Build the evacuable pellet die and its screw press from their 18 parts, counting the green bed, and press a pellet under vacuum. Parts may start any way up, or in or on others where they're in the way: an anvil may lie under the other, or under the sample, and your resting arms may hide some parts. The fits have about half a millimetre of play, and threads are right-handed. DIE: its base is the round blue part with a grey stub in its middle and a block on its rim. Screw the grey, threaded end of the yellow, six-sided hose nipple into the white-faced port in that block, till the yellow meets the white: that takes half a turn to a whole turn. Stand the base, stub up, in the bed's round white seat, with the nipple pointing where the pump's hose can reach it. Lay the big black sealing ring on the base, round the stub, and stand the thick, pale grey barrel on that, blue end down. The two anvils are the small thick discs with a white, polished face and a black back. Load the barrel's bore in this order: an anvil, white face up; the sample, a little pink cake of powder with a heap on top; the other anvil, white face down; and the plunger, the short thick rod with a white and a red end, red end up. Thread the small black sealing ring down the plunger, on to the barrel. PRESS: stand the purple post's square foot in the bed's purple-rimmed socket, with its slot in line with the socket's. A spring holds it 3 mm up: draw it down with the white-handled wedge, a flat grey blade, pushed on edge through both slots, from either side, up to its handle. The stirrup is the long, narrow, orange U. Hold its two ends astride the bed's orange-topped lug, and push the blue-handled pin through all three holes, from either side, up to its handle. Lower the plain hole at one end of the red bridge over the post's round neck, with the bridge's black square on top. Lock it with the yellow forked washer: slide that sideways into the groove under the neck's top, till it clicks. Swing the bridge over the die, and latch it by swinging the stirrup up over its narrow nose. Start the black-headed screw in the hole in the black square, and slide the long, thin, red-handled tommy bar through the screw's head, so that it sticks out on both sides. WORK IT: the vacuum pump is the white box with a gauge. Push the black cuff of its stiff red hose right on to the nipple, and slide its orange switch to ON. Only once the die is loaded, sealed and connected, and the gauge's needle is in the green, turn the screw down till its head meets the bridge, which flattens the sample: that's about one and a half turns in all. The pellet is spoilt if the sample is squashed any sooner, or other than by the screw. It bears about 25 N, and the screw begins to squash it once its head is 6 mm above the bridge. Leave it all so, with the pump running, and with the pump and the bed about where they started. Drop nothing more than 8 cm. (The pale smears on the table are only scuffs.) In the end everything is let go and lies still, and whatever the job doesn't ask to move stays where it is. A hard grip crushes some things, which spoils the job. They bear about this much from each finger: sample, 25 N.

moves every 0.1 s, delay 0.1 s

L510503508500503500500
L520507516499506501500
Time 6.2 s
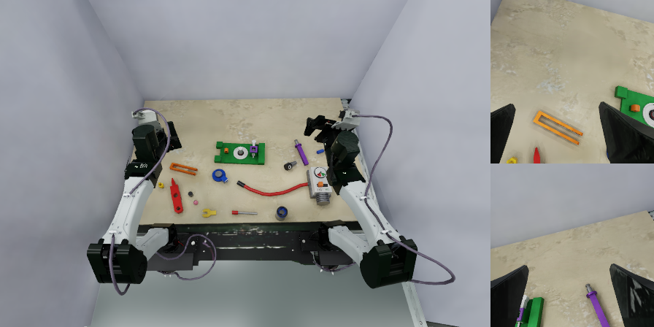C561 R564662388502501600596528498088 L419678383488539591598492517088

L530510523499509501500
L539509528500511501500
L540501530503511501500
L528491524506507501500
L529487524508507501500
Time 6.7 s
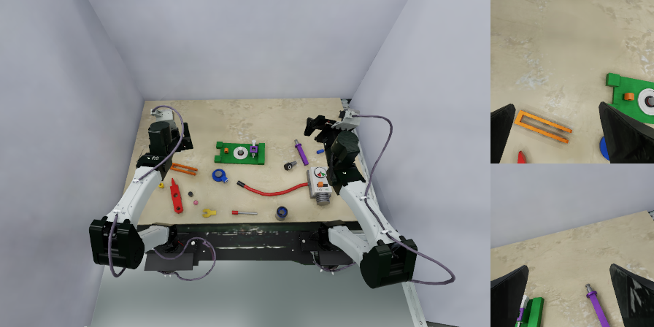C561 R564662388502501600596528498088 L431689389499548588600494505088

L531487524508507501500
L539491527507509501500
L530491523507507501500
L530493521507506501460
L533492520507507500460
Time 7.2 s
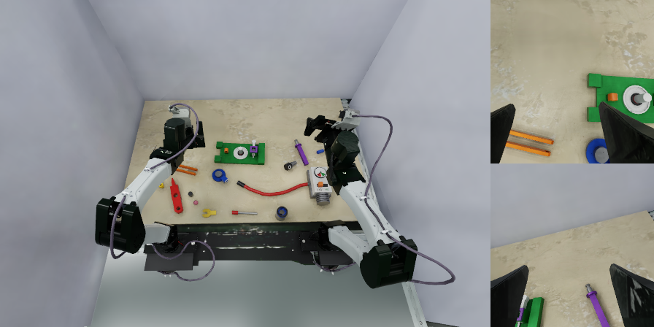C561 R564662388502501600596528498088 L442692395507547588600495495077

L541496521507509501467
L533494518506507500493
L533495516507506500500
L535493516507506500500
L544496518507508500500
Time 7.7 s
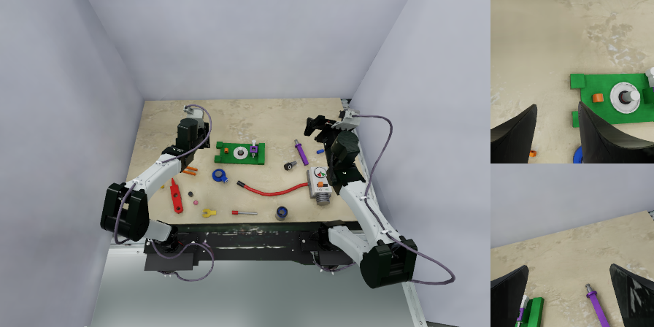C561 R564662388502501600596528498088 L454698398515548586599496486044

L535495515506507500500
L533496513507506500500
L534496512507506500500
L544499512507508500500
L536498510506506500500
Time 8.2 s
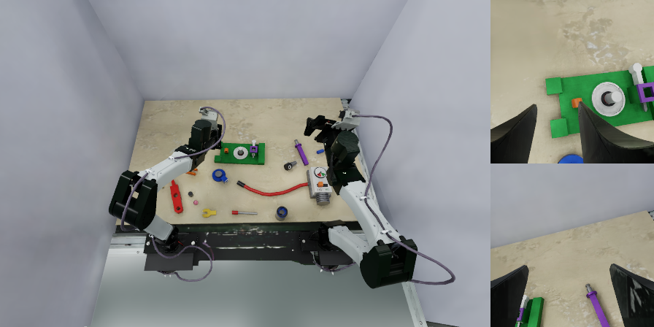C561 R564662388502501600596528498088 L468704400523549584597497475044

L535499509506506499500
L535498508507506499500
L541500508507507499500
L545505505506508499500
L541504504506507499500
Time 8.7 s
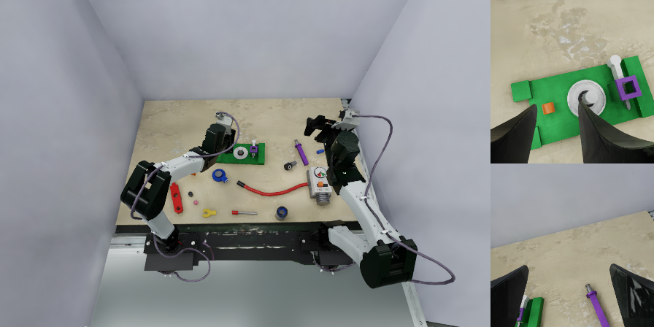C561 R564662388502501600596528498088 L481712399531550581594498466044

L531497506506504499500
L524496508507503498500
L519496509507502498500
L515496509506501498500
L512499507505500499500
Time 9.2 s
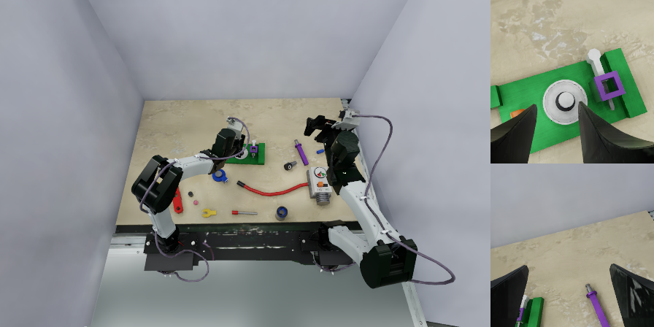C561 R564662388502501600596528498088 L488717398535550579592499461044

L510499506505500499500
L509498507505500499500
L507499506505500499500
L506501505504500499500
L505500504504500499500
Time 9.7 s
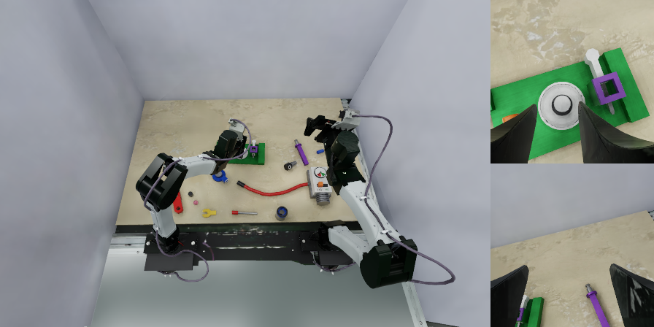C561 R564662388502501600596528498088 L489719399535549580592499461044

L505501503503500499500
L504502502
L503503501
L503504501
L503503500
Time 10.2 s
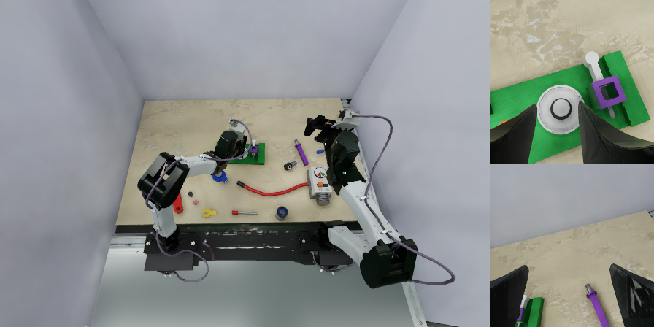C561 R564662388502501600596528498088 L490720400535548580592499461044

L503503500
L502502500
L502502500
L502501500
L502502499
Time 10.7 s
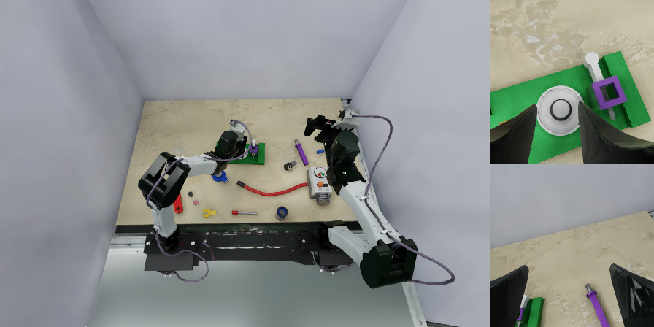C561 R564662388502501600596528498088 L490720400535548580592499461044

L502502499
L502502499
L502502499
L502501500
L502501500
L502501500
L502500500
L502506500500500501500
L503511500
L503511500
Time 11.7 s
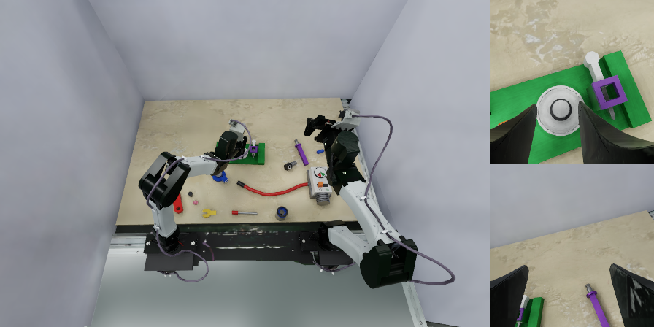C561 R564662388502501600596528498088 L490722400535548580592499461044

L503511500499500501500
L503507501
L503504501
L504504501500500500500
L504504502
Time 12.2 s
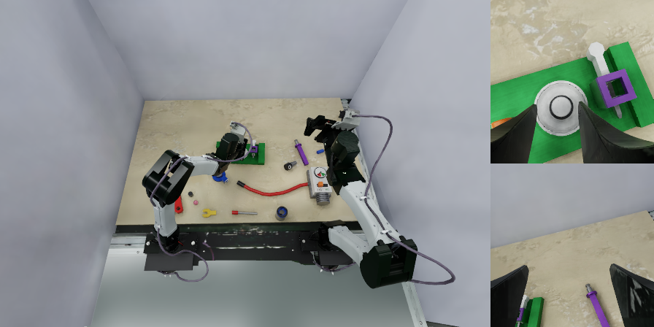C561 R564662388502501600596528498088 L490726400534551579592499461043

L504504502500500499500
L504503502
L505501503500501499500
L505499503
L505498503
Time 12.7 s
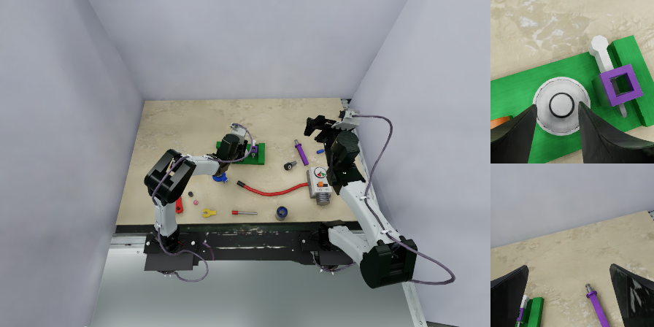C561 R564662388502501600596528498088 L490729400534553578592500461043

L505497503
L505495504
L505495504
L505495504
L505495504
L505495504
L505495504
L504494504
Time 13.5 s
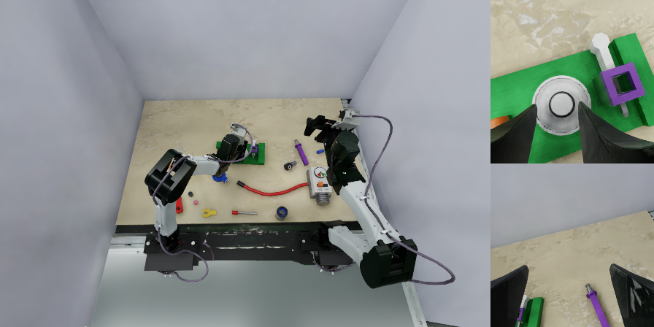C561 R564662388502501600596528498088 L490729400533553578592500461043

L504494503
L503495502
L502497501
L502497501
L502497501
L502497501
L502497501
L502497501
L502498500
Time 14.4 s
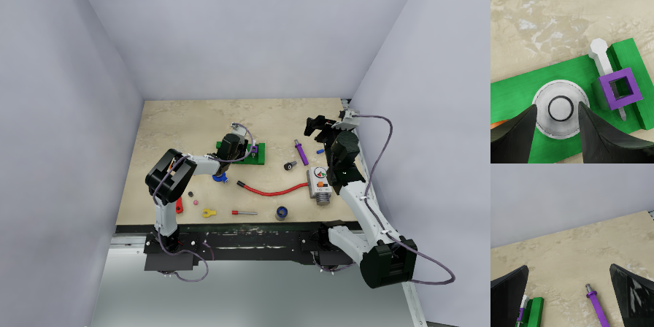C561 R564662388502501600596528498088 L490728400534552578592500460043

hold
hold
hold
L500499500500500500465
L500500500500500500465
L500500500500500500476
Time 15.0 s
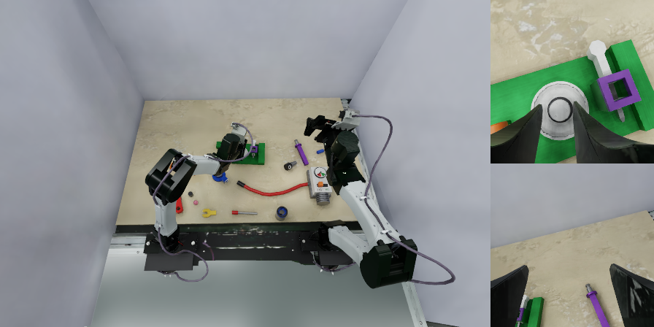C561 R564662388502501600596528498088 L491728401534551579592499460019

L500500500500500500490
L500500500500500500490
L500500500500500500490
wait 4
L500488500502500499490
L500475500504500498490
L492460504505497497490
L484444508506494496490
L471445514505490497490
L461453519504487497490
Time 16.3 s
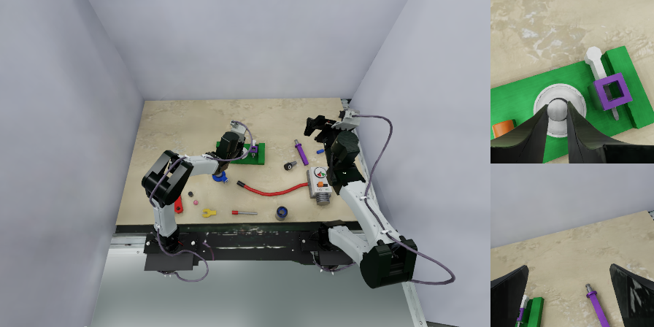C561 R564662388502501600596528498088 L490719401535548581592498461019

L452470521501484499490
L446488518498482501490
L446494515498482501490
L447492514499481500490
L446489514500481500490
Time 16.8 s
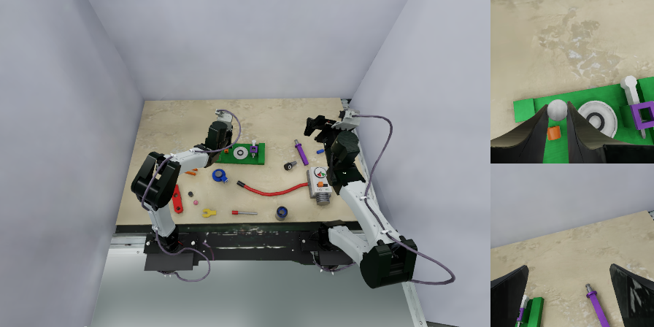C561 R564662388502501600596528498088 L474714410521547585597498477019

L445488512501481500490
L445487512501481499490
L444486510502481499490
L444486508502480499490
L444486506502480500490
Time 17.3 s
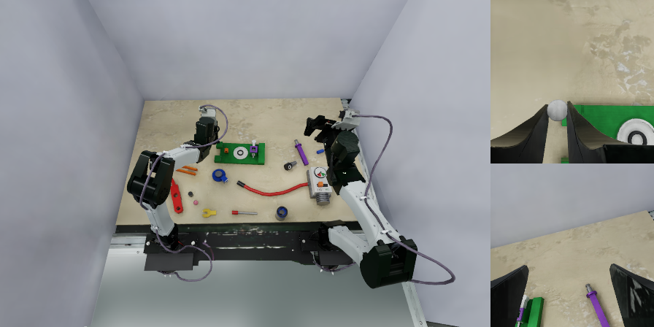C561 R564662388502501600596528498088 L455715415504548588600498497019

L444491503502481500490
L444496501502481500490
L451498499502483500490
L457507497501485500490
L465515495501487500490
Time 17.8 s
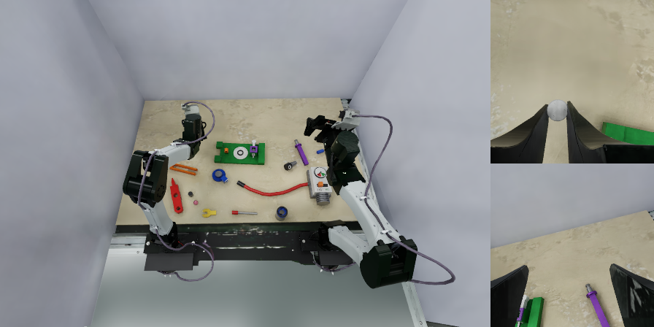C561 R564662388502501600596528498088 L438714418487547587599497516019

L473516494500490500490
L479522494499492501490
L483525494498493501490
L485524493497493501490
L485524492497494501490
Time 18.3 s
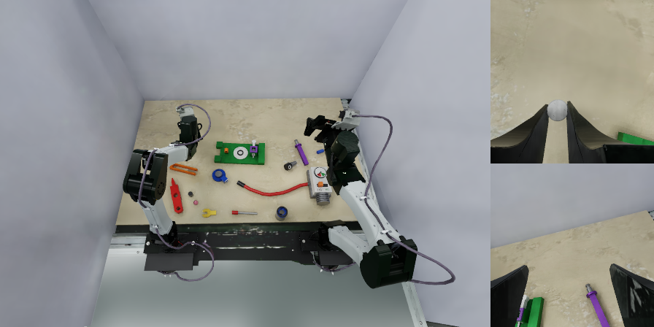C561 R564662388502501600596528498088 L434719418483547587598497520019

L487520492497494501490
L488517493498495501490
L488518492497495501490
L488519492497495501490
L488517492497495501490
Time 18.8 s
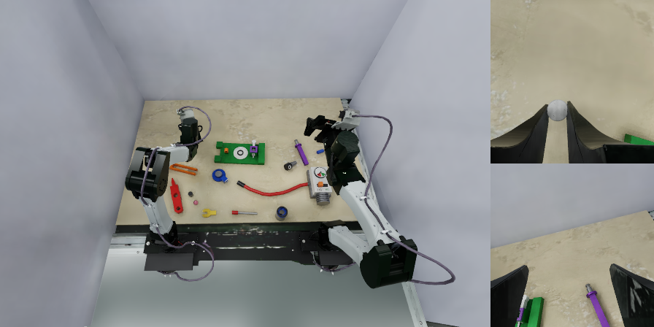C561 R564662388502501600596528498088 L434722419483548586598497521019

L488517491497495501490
L488516491497495501490
L488516491497495501490
L488516491497495501490
L488515491497495501490
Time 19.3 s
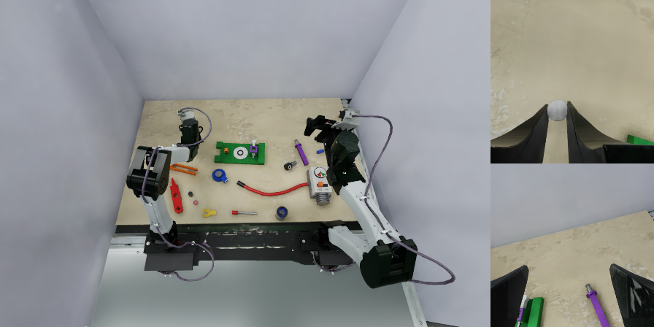C561 R564662388502501600596528498088 L434724419483548586598497521019

L488513491497495501490
L488511491497495501490
L488511491497495502490
L488511491497496502490
L488511491497496502490
L488511491497496502490
L488511491497496502490
L488511491497496502490
L489510492498496501490
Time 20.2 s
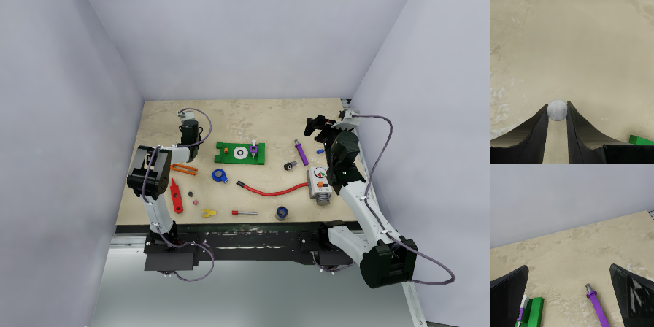C561 R564662388502501600596528498088 L433726418481549585597497523019

L493506495499497501490
L497502498
hold
hold
hold
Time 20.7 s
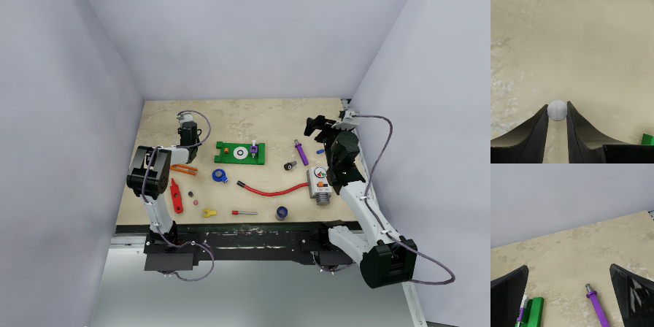C561 R564662388502501600596528498088 L431727417479550584597499525019

hold
L500504500
L501507500498500500490
L501507500
L501507500
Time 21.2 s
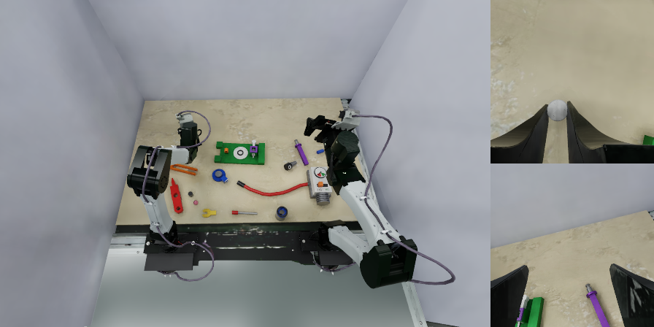C561 R564662388502501600596528498088 L430729416479551584597499525019

L501505501
L501504501
L501504501499501499490
L501503502
L501502502
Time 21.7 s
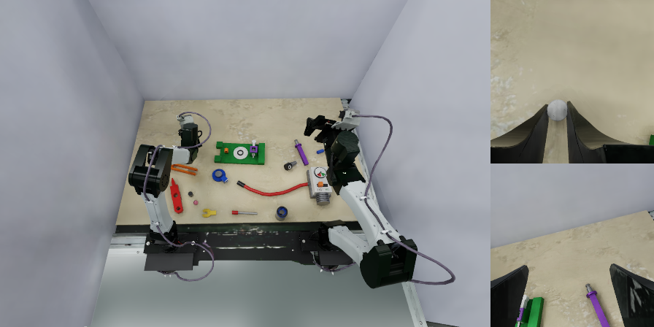C561 R564662388502501600596528498088 L430731416478552583597500525019

L502502502
L502502501
L502502501
L502502500
L502502500
L502502500
L502502500
L502502500
L502502500
L502502501
L502502500
L501502500
L501502500
L501501500499500500526
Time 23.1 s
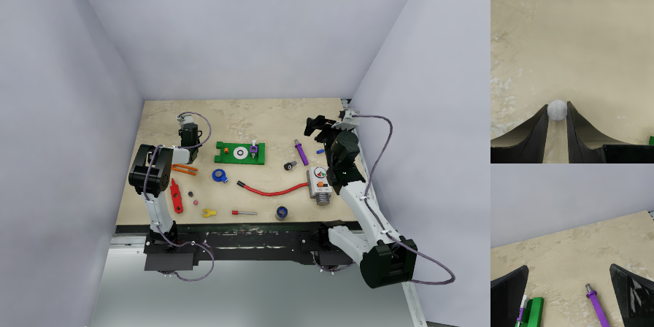C561 R564662388502501600596528498088 L430731416479551583597499525019

L501501500500500500526
L501500500500500500522
hold
hold
hold
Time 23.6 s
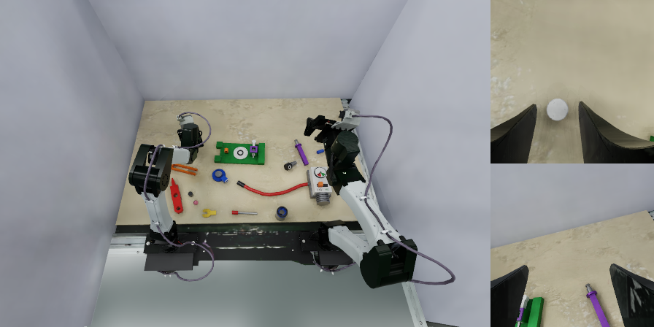C561 R564662388502501600596528498088 L431731416479552583597499525044

L501486501502501500500
L500474501504501500500
L505455501505502500500
L511437502507505500500
L523423501506509500500
L534418502505513500500
L546436499503518501500
L552458493500521502500
